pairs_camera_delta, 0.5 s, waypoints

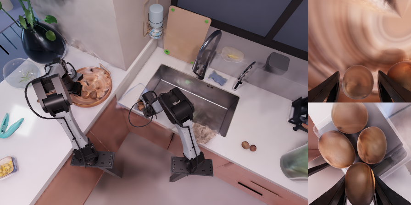R -36 54 1153, -23 12 97, 84 -48 26, 37. L -468 -55 1058, -3 45 89, 97 22 -8, 56. Camera 1094, 2 -46 -89

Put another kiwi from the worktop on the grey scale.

R: position x=+0 y=+0 z=+0 rotation rx=+0.0 ry=+0.0 rz=+0.1 grip=+12 | L: position x=+0 y=+1 z=+0 rotation rx=-0.1 ry=+0.1 rz=+0.2 grip=-7
